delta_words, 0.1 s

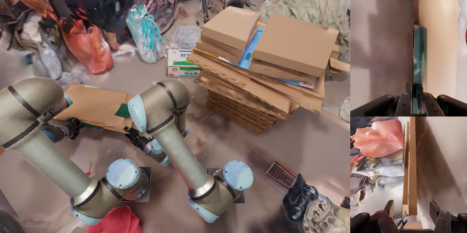R -279 1117 511, -80 11 59, -5 97 -24, 60. L -545 1085 533, 11 79 61, 16 -62 77, 11. Camera 1202, 1 87 49, 100 -1 0

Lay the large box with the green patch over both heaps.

R left 13 down 3 away 9 tipaway 0 close 3 L right 0 close 11
